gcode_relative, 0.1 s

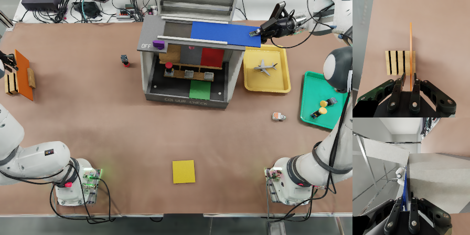R 541 -309 357, -29 96 -3, 1 -3 -100, 17. L 530 914 143, 1 1 -100, 33 -94 0, 26. Camera -88 16 1042, 35 1 -94, 0 -100 -1

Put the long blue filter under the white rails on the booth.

T1 G91 G1 X-0.4 Y0.0 Z0.5 A0.3 B0.1 C0.1 S23.7
